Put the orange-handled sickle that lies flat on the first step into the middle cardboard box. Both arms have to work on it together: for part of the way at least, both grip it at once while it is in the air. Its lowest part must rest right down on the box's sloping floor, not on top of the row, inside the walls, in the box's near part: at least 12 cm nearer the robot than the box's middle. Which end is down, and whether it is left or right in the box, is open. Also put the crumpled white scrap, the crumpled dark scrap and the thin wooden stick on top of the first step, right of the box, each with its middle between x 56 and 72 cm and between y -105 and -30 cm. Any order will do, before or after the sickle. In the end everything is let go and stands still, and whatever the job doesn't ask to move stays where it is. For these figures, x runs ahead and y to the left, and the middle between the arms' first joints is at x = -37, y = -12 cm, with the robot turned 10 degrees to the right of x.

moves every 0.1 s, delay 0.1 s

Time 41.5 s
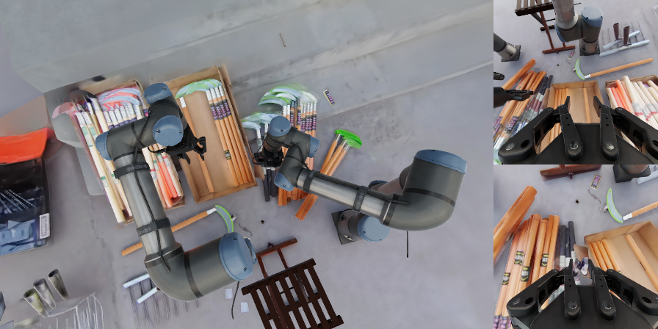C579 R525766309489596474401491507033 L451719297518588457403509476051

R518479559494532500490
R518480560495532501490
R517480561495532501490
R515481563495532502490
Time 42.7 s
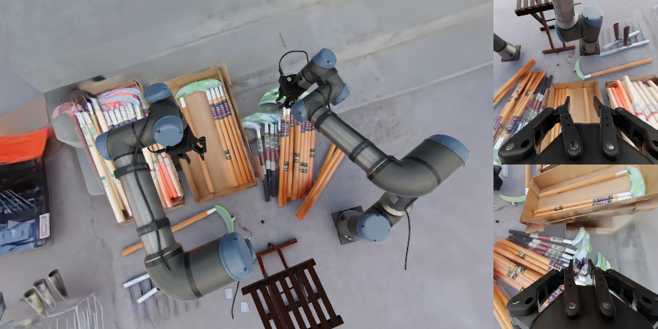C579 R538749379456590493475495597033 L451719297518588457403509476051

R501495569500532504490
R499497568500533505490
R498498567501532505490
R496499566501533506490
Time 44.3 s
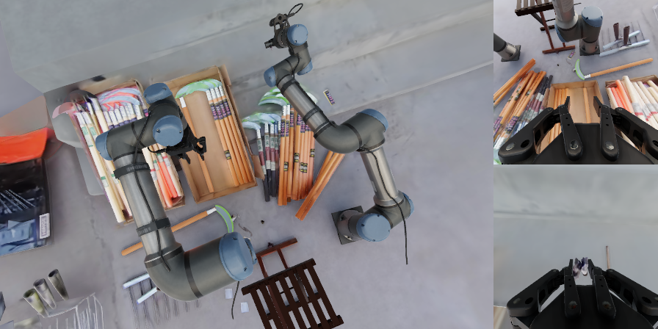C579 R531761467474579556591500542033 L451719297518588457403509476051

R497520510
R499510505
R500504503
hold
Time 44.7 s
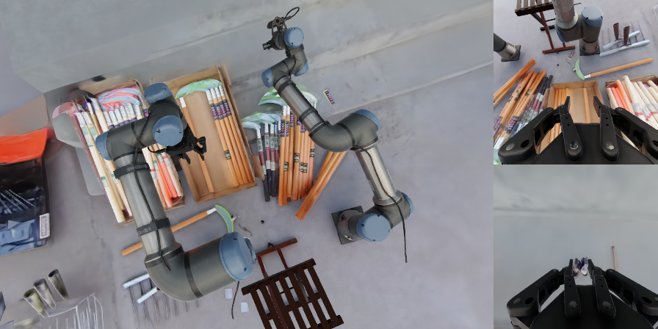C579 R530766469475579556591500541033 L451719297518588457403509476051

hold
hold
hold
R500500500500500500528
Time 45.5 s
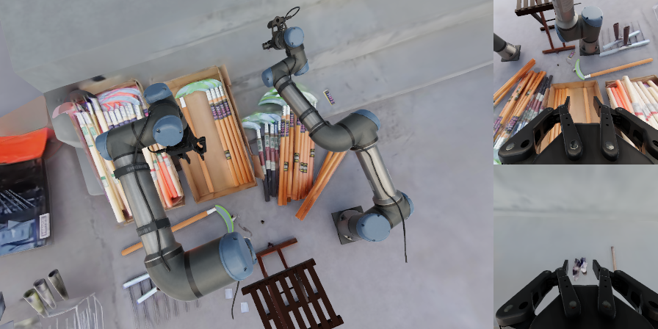C579 R530765469475579556591500541057 L451719297518588457403509476051

R505464480
R506460464500494500500
R507460452500491500500
R506471435499486499500
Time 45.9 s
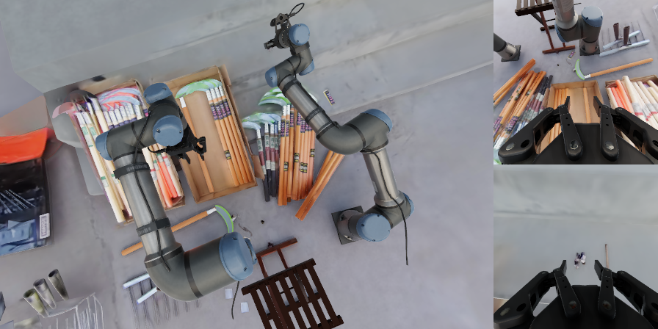C579 R533753457472580554589500546061 L451719297518588457403509476051

R504480427499483498500
R502491421498481498500
R502492421499480498500
R502495420498480498500
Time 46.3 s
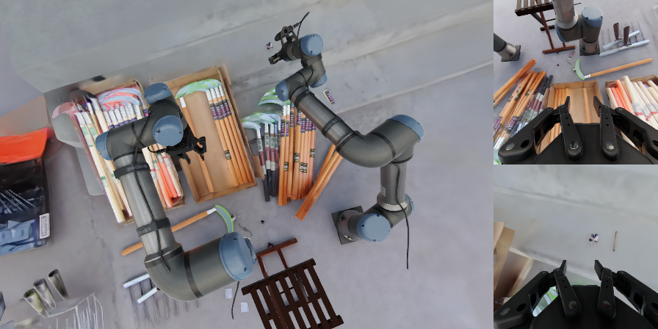C579 R535748430463582544576500565061 L451719297518588457403509476051

R503495420499479498500
R501496420498480498500
R500497420499480498500
R497499420499480498500
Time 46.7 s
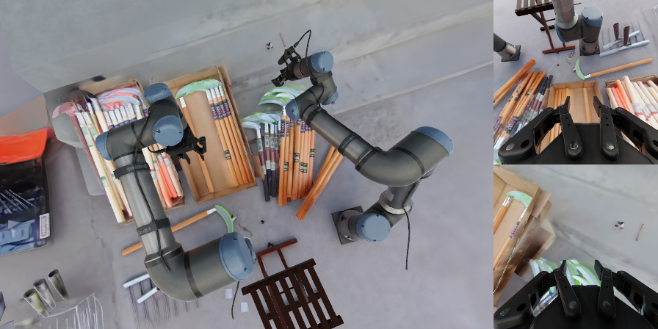C579 R536748404456583533559499580061 L451719297518588457403509476051

R496501420499480498500
R492503421499480498495
R490505421499480498495
R487508422500480498494
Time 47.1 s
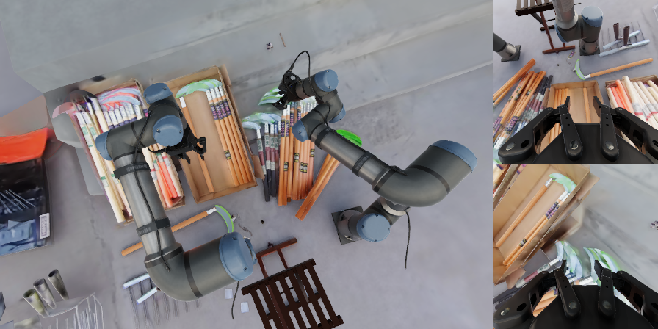C579 R534749372451585518534499594056 L451719297518588457403509476051

R485509422500480498500
R481511423500481497500
R479513424500481497500
R476516425500481497500
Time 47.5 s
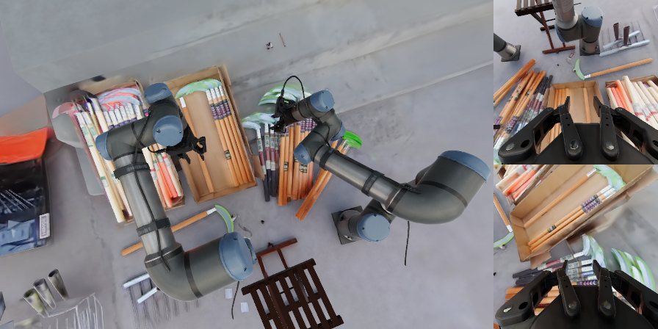C579 R527754343451587506510499600054 L451719297518588457403509476051

R475517427500480498500
R472518428501481498500
R471520429501481498500
R469521430501481498500
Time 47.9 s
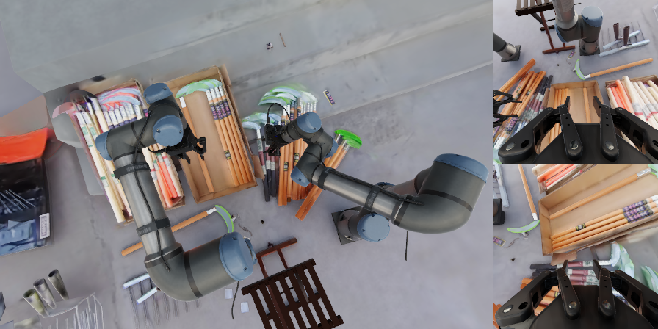C579 R518761317454589495485498599054 L451719297518588457403509476051

R469521431501481497500
R469522430501481497500
R469523430501481497500
R469523430501481498495
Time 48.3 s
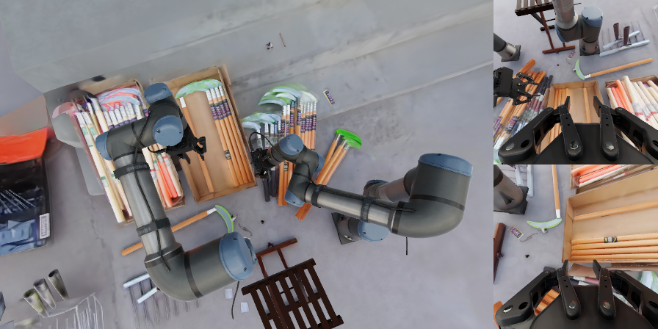C579 R508768294459590486465498593054 L451719297518588457403509476051

R469523430501482497495
R470524431501482497495
R469524431501482497500
R470531435501483498500
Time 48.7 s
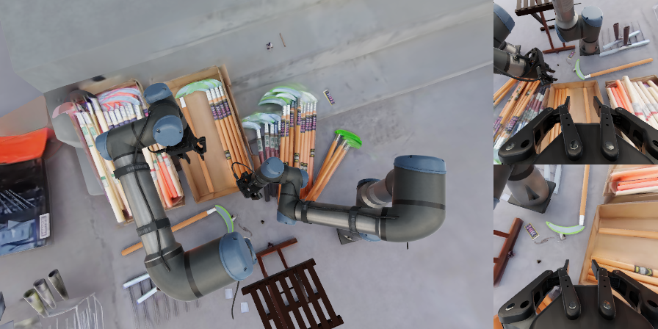C579 R495778266468592477441499581049 L451719297518588457403509476051

R471538437500485498500
R477548450500489499500
R481552458500492499500
R488550473501495500500
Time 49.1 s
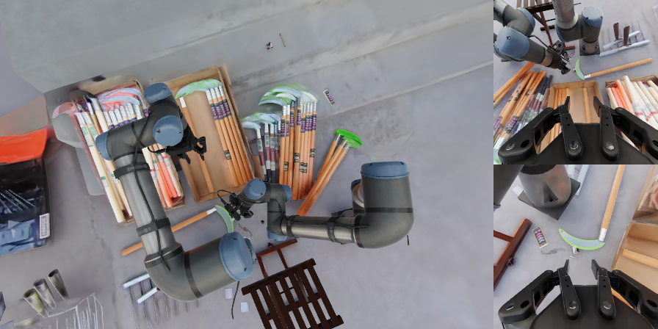C579 R487791247473592473430500571049 L451719297518588457403509476051

R493545481
R496532490
R498526493
R499513497
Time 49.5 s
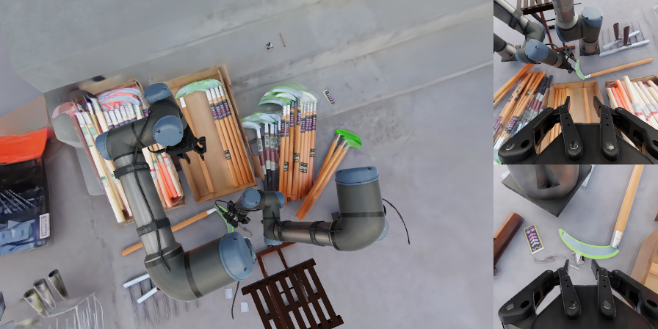C579 R484806241474593473428500569049 L451719297518588457403509476051

R500506499
hold
hold
R500503500500503500494
R500506500500506500494
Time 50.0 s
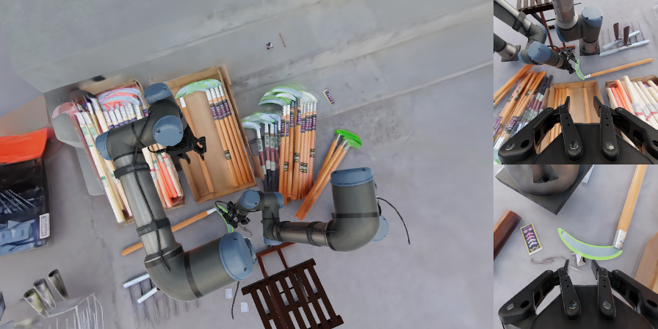C579 R484809240474593473428500570048 L451719297518588457403509476051

R500509501500508500491
R500510501500508500500
R500510501500506500495
R500510500500504500500
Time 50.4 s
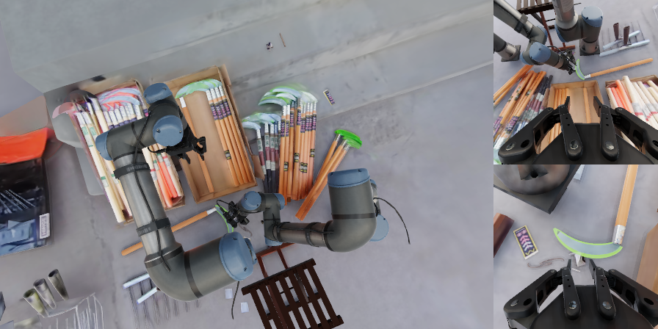C579 R484812241471593476435500576039 L451719297518588457403509476051

R500510500
R500510500
R500510500
R500510500
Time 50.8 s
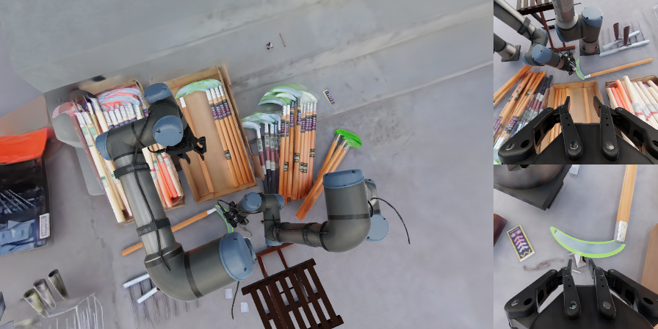C579 R484815241471593476436500577038 L451719297518588457403509476051

R500509500
R500508500
R500506500
R500505500
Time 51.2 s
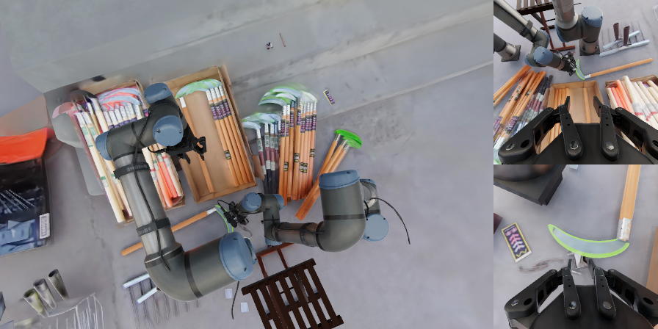C579 R484818241471593476436500577038 L451719297518588457403509476051

R500503500500500500463
R500501500500500500463
R500500500500500500465
R500500500500500500473
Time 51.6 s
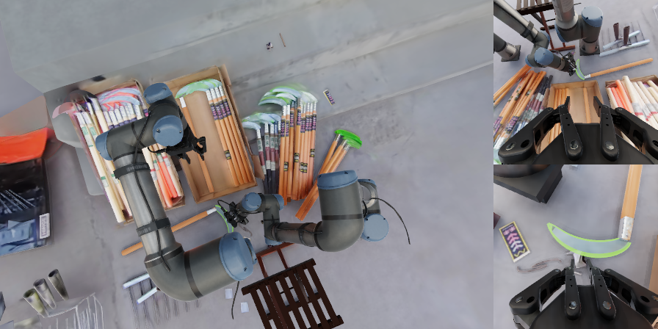C579 R484819241471593476436500577027 L451719297518588457403509476051

R500500500500500500473
R500500500500500500473
R500497500
R500495500
R504494502
R509495505
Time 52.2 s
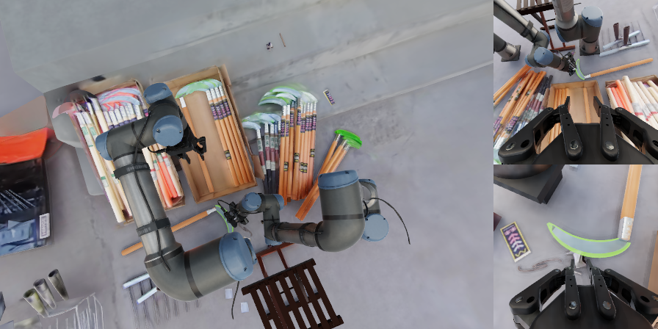C579 R484818241471593476437500577027 L451719297518588457403509476051

R516494509
R518492511
R515480511
R509470510
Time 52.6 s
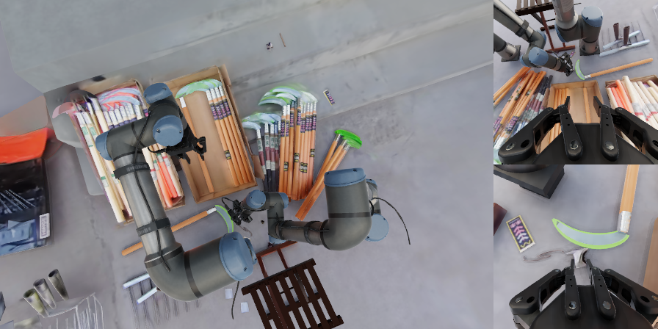C579 R489816244471593477437500577027 L451719297518588457403509476051

R505457509
R504453510
R505447515500501501490
R506444521500503501490
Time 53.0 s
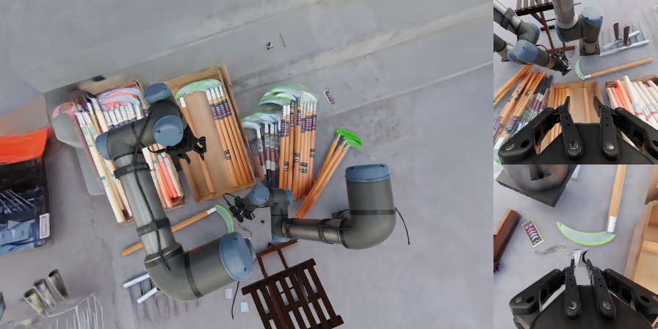C579 R492799248471593477437500577027 L451719297518588457403509476051

R511445535499507501490
R514448546499510502490
R519457560499514502490
R521463566500517503490
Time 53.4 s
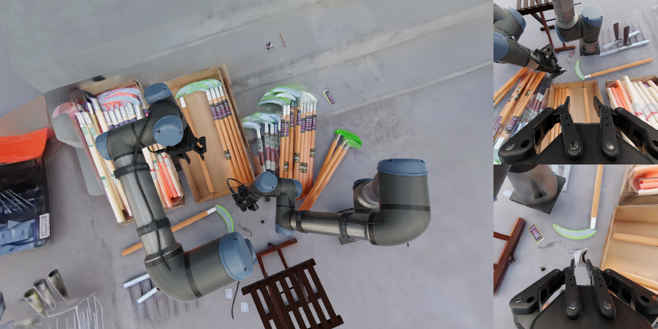C579 R496783261468592479444500583027 L451719297518588457403509476051

R522469571500519503490
R523471572500519503490
R524474572499519502490
R523473573499519503490
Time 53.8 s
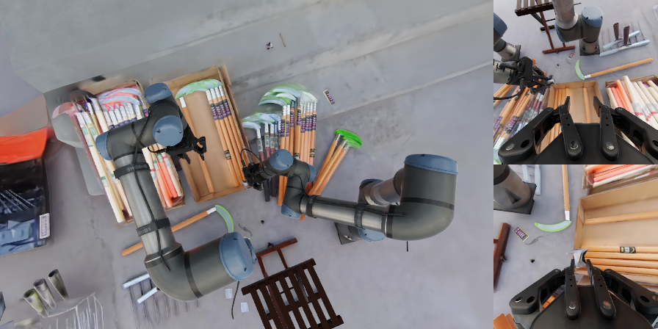C579 R505770291460591488468498595027 L451719297518588457403509476051

R522473572499520503490
R522472573500520503490
R522473573500520502490
R521474575500519503490
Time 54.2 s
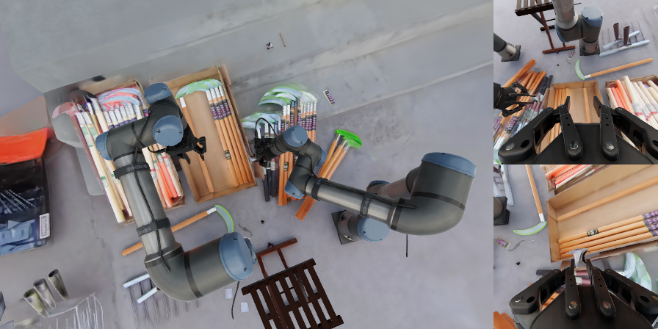C579 R513761317455589498493498600027 L451719297518588457403509476051

R518478576500519503490
R517481577500520503490
R514484577500520502490
R513485578500520502490
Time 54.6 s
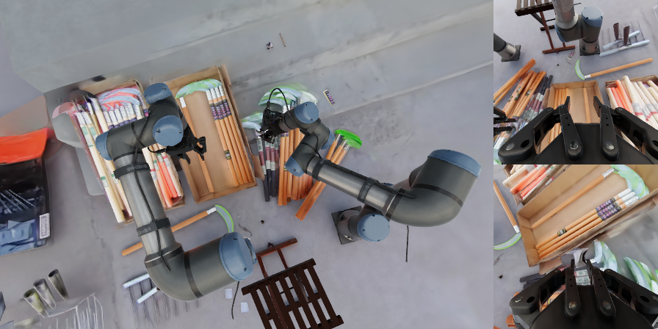C579 R518754342453588508515499599027 L451719297518588457403509476051

R509489579500519502490
R508491580500520502490
R504494581501520502490
R503495581501520502490
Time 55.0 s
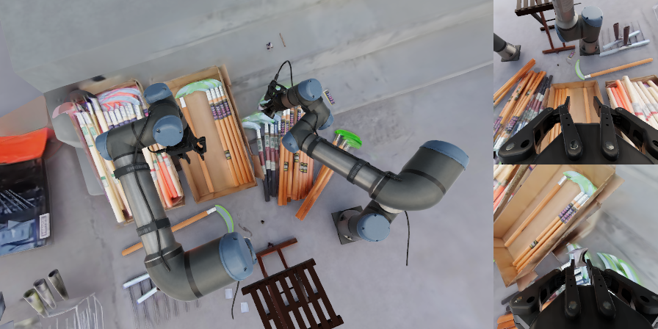C579 R522749375455587522542499591027 L451719297518588457403509476051

R499499581501519502490
R498501581501519502490
R495504581501520502490
R495505580502520502490
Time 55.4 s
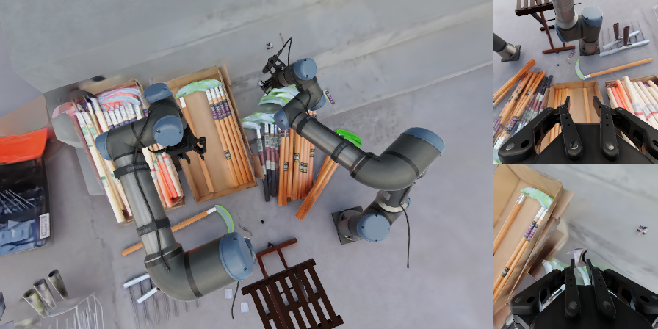C579 R520749405460585534563499578027 L451719297518588457403509476051

R493506580501520502490
R494506580502519502490
R493510578501518502490
R494514574501517502490
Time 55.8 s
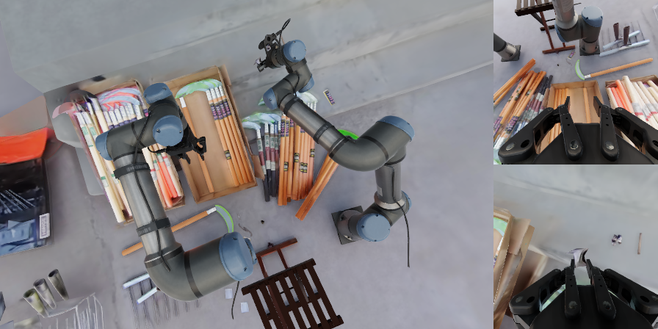C579 R518750431466583544578499562027 L451719297518588457403509476051

R493524561501513501490
R493530551501509501490
R493534534500505500490
R494533526500503500490
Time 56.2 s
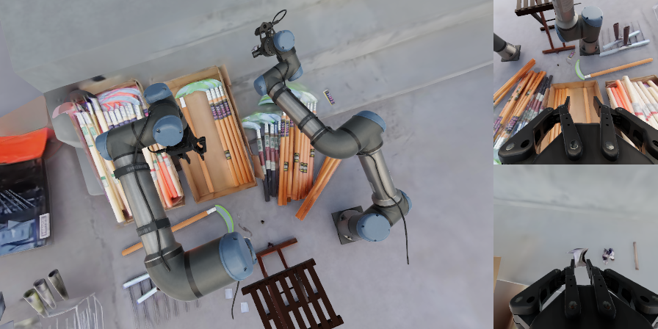C579 R514760454472582550587500549027 L451719297518588457403509476051

R495527515
R496521511
R499511505
R500506502
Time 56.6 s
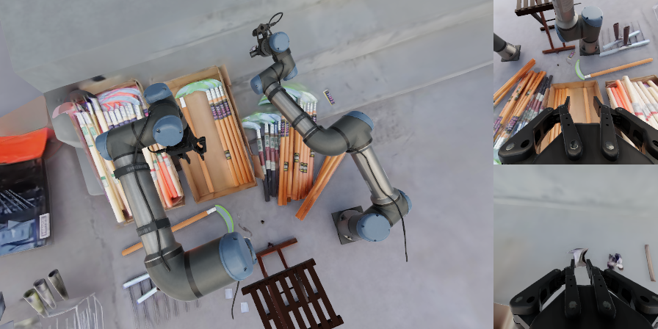C579 R513768458473582550588500548027 L451719297518588457403509476051

hold
hold
hold
R500500500500500500528
R500500500500500500528
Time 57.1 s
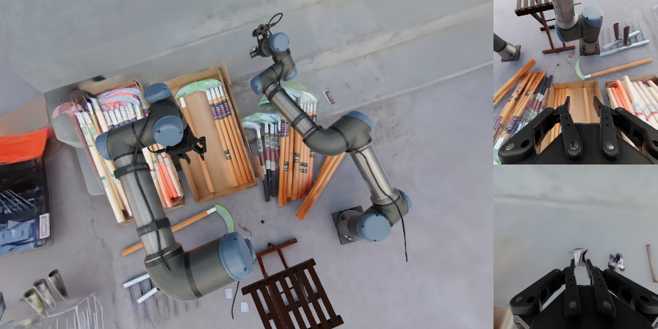C579 R513768458473582550588500548027 L451719297518588457403509476051

R501494498500500500528
R502489496500500500519
R504478491500500500507
R505470488
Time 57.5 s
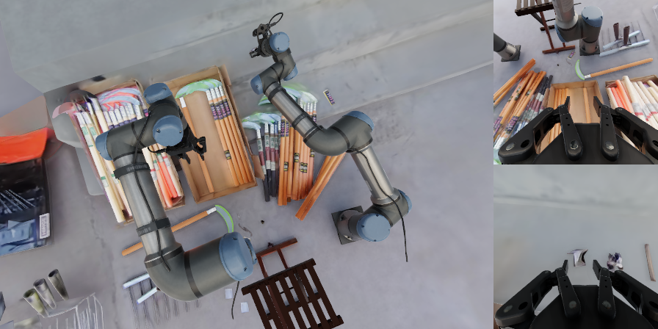C579 R514766457473582550588500548055 L451719297518588457403509476051

R508461480
R511457474
R514457467
R515460465
